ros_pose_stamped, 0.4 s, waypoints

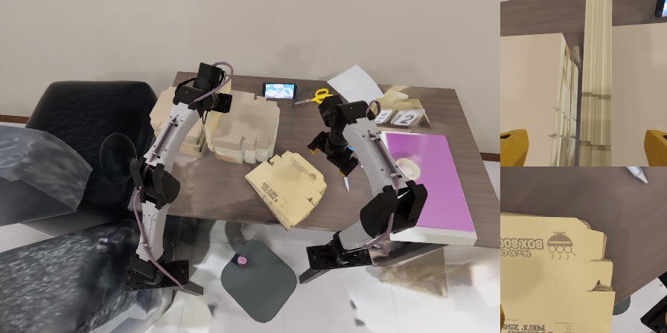R 260 -292 203, 4 -8 -100, -79 -61 2, 94. L 537 66 245, 70 -11 -70, -28 -95 -14, 69. Camera -140 -4 922, 49 -3 -87, -10 -99 -2
right_pose: {position: {x: 0.2604, y: -0.2915, z: 0.2029}, orientation: {x: 0.896, y: -0.441, z: 0.036, w: 0.027}}
right_gripper: {position: 0.0940}
left_pose: {position: {x: 0.5374, y: 0.0657, z: 0.2448}, orientation: {x: -0.909, y: 0.160, z: -0.386, w: 0.008}}
left_gripper: {position: 0.0690}

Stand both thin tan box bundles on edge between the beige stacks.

right_pose: {position: {x: 0.2602, y: -0.2916, z: 0.2029}, orientation: {x: 0.896, y: -0.441, z: 0.036, w: 0.027}}
left_pose: {position: {x: 0.4910, y: 0.0791, z: 0.2628}, orientation: {x: -0.918, y: 0.160, z: -0.363, w: -0.021}}
left_gripper: {position: 0.0802}
